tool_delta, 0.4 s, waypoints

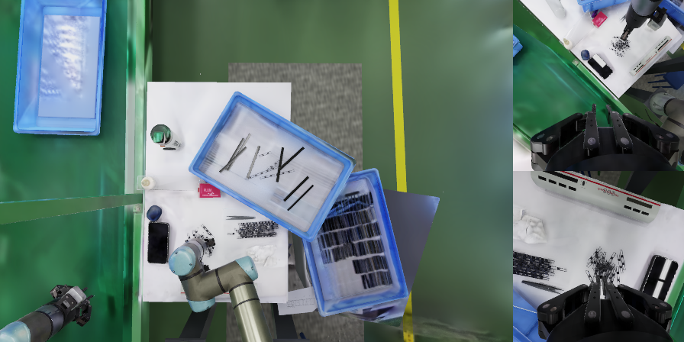R -211 1237 -225, 0 100 0, -96 0 -27, 7. L -514 974 -336, -1 100 0, 69 0 -72, 23. Camera 1323, 0 100 4, 100 0 0

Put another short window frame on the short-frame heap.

R505505546500500500499 L500500500500500500499
